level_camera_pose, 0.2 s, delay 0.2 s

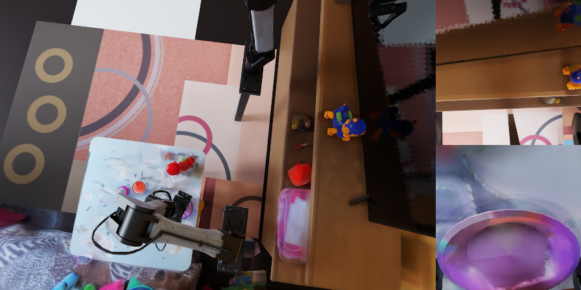R -158 1072 -112, 15 99 -7, 39 0 92, 98. L 408 499 433, 45 89 -9, -14 -3 -99, 98. Camera 1091, 0 99 17, 100 0 0
R460768222515599493539500592098 L602625358545589491486497401098

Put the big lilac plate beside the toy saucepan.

R460768222515599493539500592087
